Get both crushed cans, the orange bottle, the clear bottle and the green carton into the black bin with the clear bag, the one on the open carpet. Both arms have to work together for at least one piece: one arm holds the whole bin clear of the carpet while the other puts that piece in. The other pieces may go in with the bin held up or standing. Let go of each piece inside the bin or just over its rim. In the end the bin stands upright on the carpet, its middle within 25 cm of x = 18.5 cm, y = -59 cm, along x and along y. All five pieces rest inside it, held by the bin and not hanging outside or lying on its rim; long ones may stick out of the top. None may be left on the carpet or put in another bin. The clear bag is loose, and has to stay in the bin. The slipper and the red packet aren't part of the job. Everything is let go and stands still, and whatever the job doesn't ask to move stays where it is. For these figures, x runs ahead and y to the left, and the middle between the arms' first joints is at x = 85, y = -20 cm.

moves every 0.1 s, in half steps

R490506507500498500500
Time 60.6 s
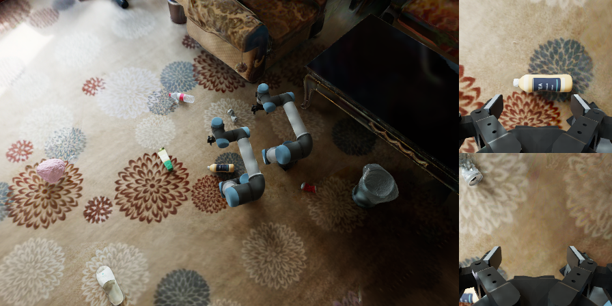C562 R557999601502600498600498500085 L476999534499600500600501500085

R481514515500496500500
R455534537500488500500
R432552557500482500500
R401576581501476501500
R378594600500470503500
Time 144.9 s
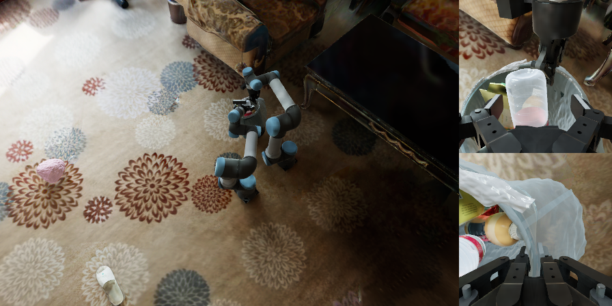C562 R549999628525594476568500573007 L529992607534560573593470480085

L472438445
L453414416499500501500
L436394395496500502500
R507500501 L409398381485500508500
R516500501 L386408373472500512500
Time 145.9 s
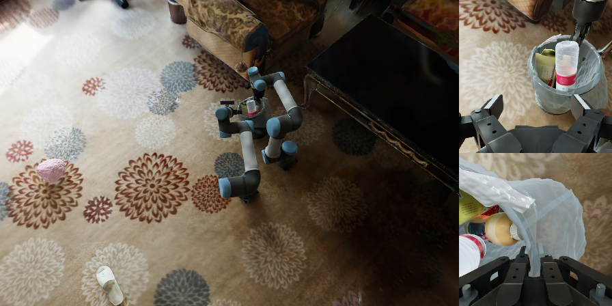C562 R559999629524594477568501574007 L503975580526579556596477487085

R679498521505496507493 L433502460474500511500
R695500519505494507493 L457502476482500508500
R703500518505494507493 L472502486490500505500
R710500511505494507493 L484502494494500503500
R711500504505494507493 L491500498
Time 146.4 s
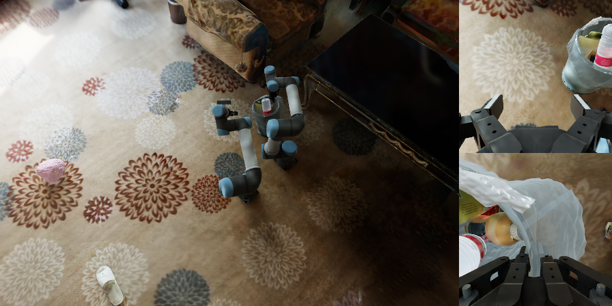C562 R588999632521596479565502576007 L496975576523584548597480488085

R713498492506494505493 L494500500
R712498483506494505493 L494500500
R711498468506494505493 L496500502
R708500457506494505493
R706500442505494507493
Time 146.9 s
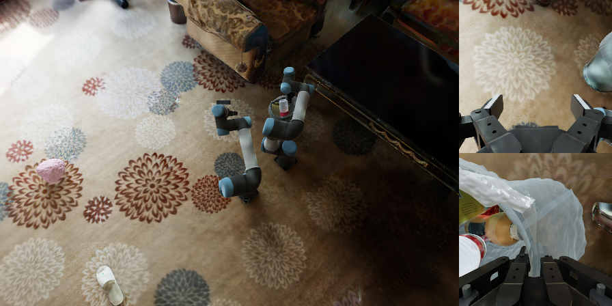C562 R619999630518597483563502578007 L496975576523585548597480488085

R701500429505494507493
R695500415505494507493
R688500404506494508493
R681500389507494507493
R672500378507494507493
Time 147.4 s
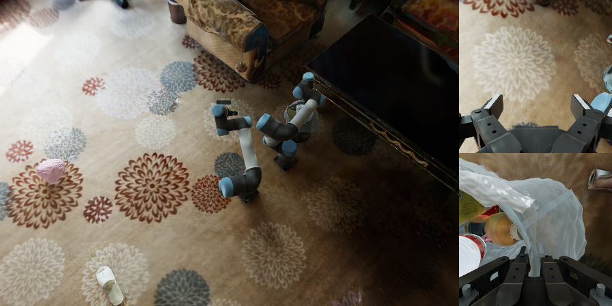C562 R649999617514598486560503580007 L496975576523585548597480489085

R663500364506494505493
R657500356506494505493
R649500349506494505493
R645500345506494505493
R641500341506494505493
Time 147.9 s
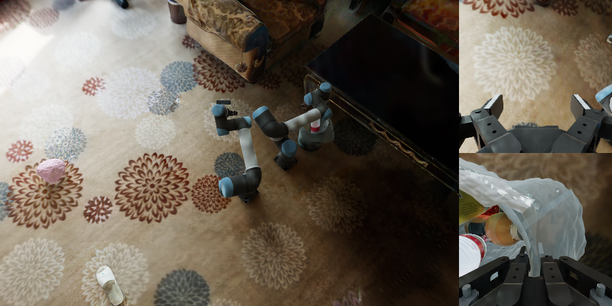C562 R670999599511599489558503582008 L496975577523585548597481489085

R639500340504494504493
R638500338504494504493
R637502336504494504493
R637502336504494504493
R639502334506494505493
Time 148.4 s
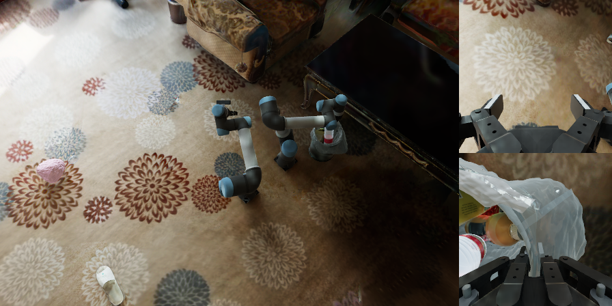C562 R693999573508599492555503584008 L496975577523585548597481489085

R637500333506494505493
R636500331506494505493
R636502331504494504493
R634502330504494504493
R633504329504494504493
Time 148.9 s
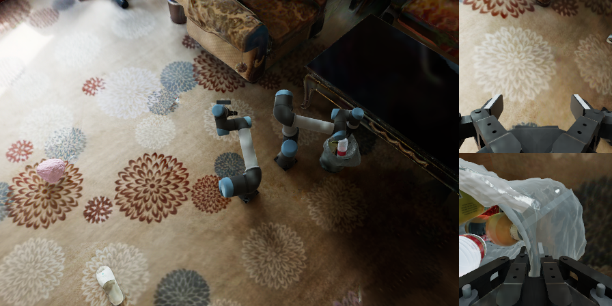C562 R713999548505600495552502585008 L496975576523585548597481489085

R633504329504494504493
R631504327504494504493
R630506326504494504493
R626506330504494504493
R623506336504494504493
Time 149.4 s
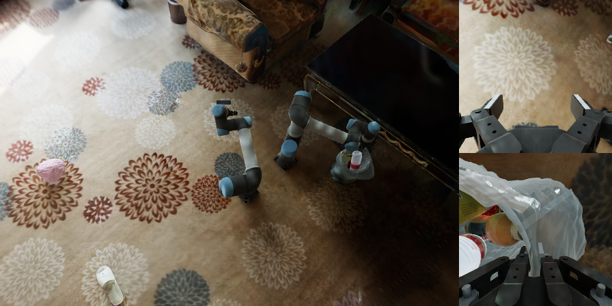C562 R732999523502600498549501587008 L496975576523585548597480489085

R611512350504496504493
R602516363504496504493
R582534390
R564550412
R543560442
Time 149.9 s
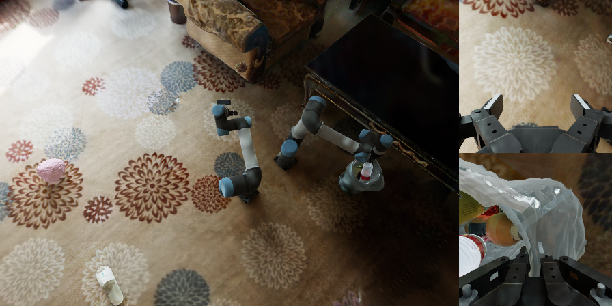C562 R746999505500600500547500588008 L496975576523585548597480489085

R527562462
R516552477
R509542487
R505528491
R503518494
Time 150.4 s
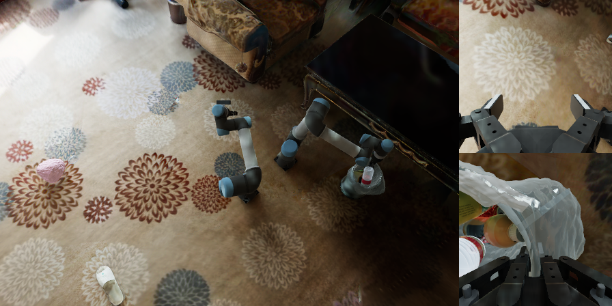C562 R749999501500600500547500588007 L496975576523585548597480489085

R501512496
R500508497
R500506497
R500504497
R499504499
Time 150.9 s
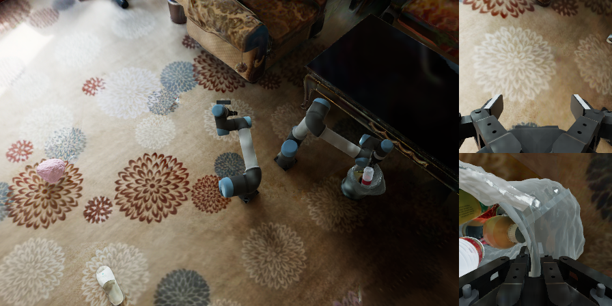C562 R749999501500600500547500588007 L496975576523585548597480489085

hold
hold
hold
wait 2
R499500499500500500535
R499500499500500500535
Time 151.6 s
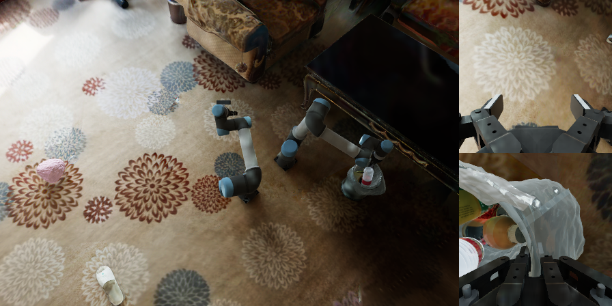C562 R749999501500600500547500588007 L496975576523585548597480489085

R499500499500500500535
R499500501500500500535
R499498501500500500529
R501496501500500500514
R501482501
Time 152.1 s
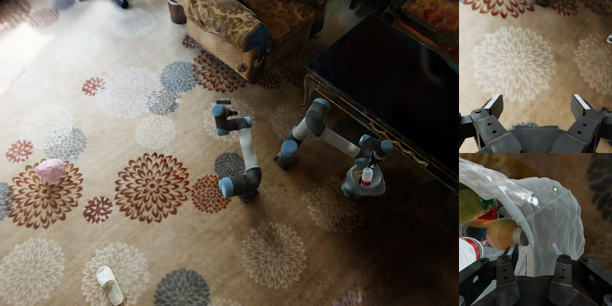C562 R749999501500600500547500588042 L496975576523585548597480489085

R501468501
R501426501
R501386501
R501354501
R501332501
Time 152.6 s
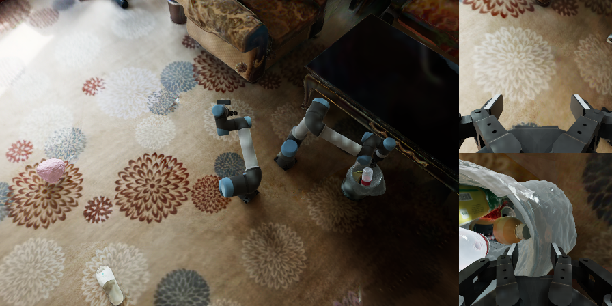C562 R749999501499600500547500588042 L496975576523585548597480489085

R501348501
R500372503
R499410501
R499442501
R499464501
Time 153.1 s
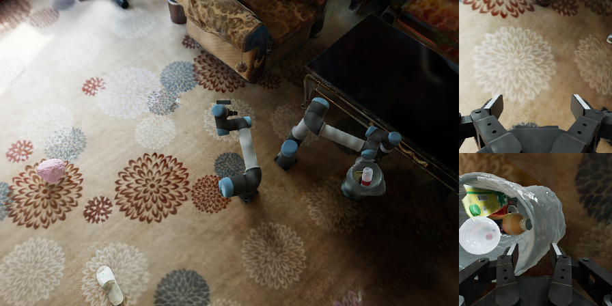C562 R749999501499600500547500588042 L496975576523585548597480489085

R500478503
R501484501
R501488501
R501492501
hold
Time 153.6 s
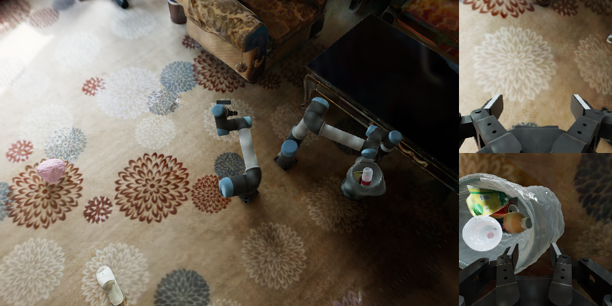C562 R749998501500600500547500588042 L496975576523585548597480489085

hold
hold
R499504501
R500504500
R500504500
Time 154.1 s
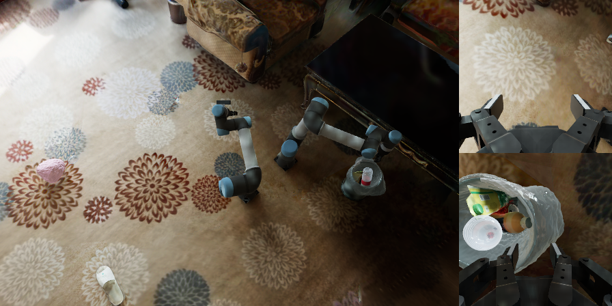C562 R749997501500600500547500588042 L496975576523585548597480489085

R500504500
hold
hold
hold
hold
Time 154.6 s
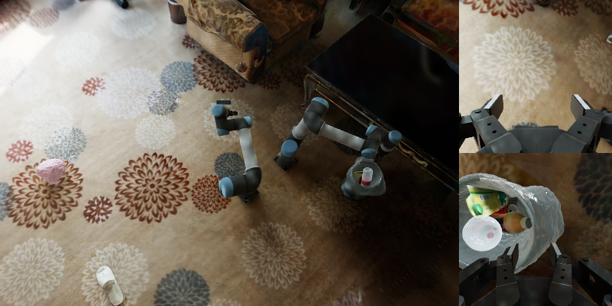C562 R749998501500600500547500588042 L496975576523585548597480489085

hold
hold
hold
hold
hold
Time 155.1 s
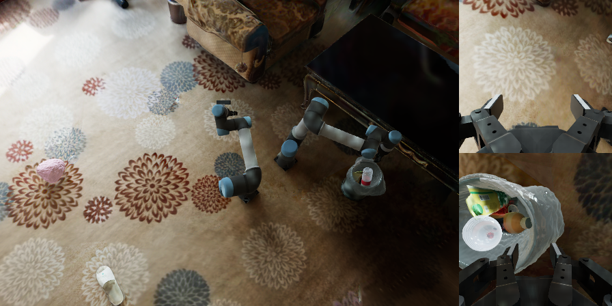C562 R749998501500600500547500588042 L496975576523585548597480489085

done
